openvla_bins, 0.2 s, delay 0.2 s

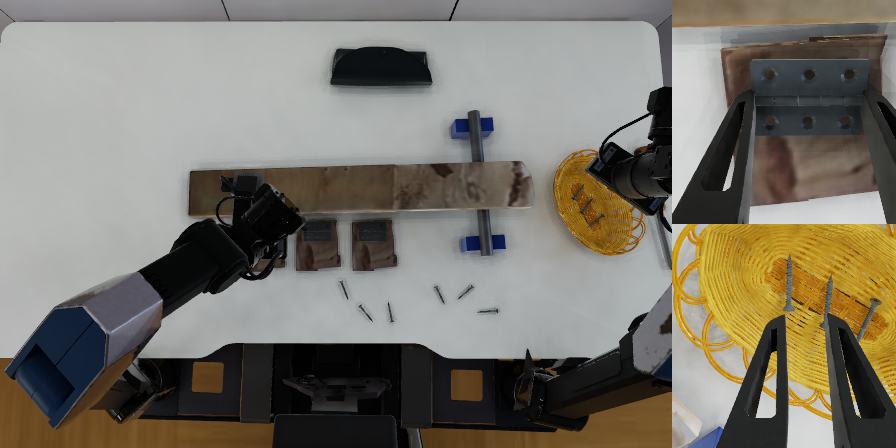R 415 -64 758, 13 -2 99, 79 60 -9, 18. L -126 18 820, 2 -12 99, 100 2 -2, 45. Camera 840, 0 -14 -99

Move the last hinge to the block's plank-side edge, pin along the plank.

128 128 128 128 128 128 49 128 129 128 128 128 128 92
